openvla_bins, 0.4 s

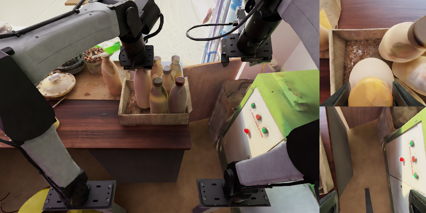R 234 -133 474, 15 25 96, 99 3 -16, 73. L -69 -139 562, 1 19 98, 100 -1 -1, 43. Camera 568, -2 -62 -78

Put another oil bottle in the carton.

128 128 128 128 128 127 192 128 131 131 128 128 128 0
